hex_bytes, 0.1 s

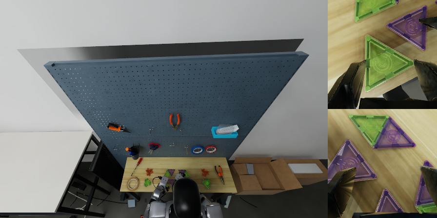R 72 1213 309, -53 65 55, 60 -17 78, 81. L -31 1201 246, 27 88 40, 89 -7 -45, 59. Camera 1237, -3 73 69, 100 4 0

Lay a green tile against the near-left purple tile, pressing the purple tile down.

8008008008008008000188048248137F57FA8045B8
